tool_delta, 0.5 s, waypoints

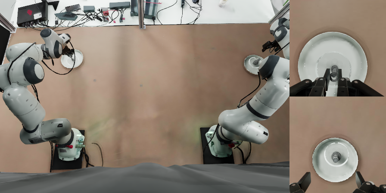R 913 1125 743, 0 100 0, 100 0 3, 87. L -610 1225 777, 0 98 17, 100 0 3, 18. Camera 1309, 0 95 33, 100 1 0

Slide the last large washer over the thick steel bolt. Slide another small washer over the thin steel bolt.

R500500500 L503498507500500500482
